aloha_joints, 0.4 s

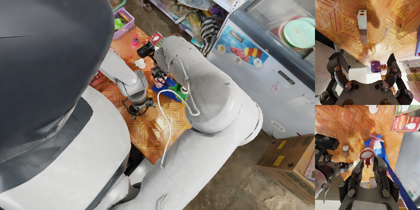R joints 35 -95 -47 -85 27 -16 35, 393 69 203, 1 26 -97, 100 -9 -1, 27. L joints 29 -60 1 -112 -138 25 68, 232 14 88, -7 -22 -97, 95 -32 0, 109. Camera 128 -177 925, 20 19 -96, 71 -71 1
[0.503, -1.048, 0.012, -1.954, -2.402, 0.442, 1.189, 0.91, 0.610, -1.653, -0.828, -1.477, 0.465, -0.281, 0.616, 0.23]

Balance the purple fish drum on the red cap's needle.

[0.537, -1.160, -0.011, -1.879, -2.389, 0.379, 1.108, 0.98, 0.610, -1.653, -0.828, -1.477, 0.465, -0.281, 0.616, 0.24]
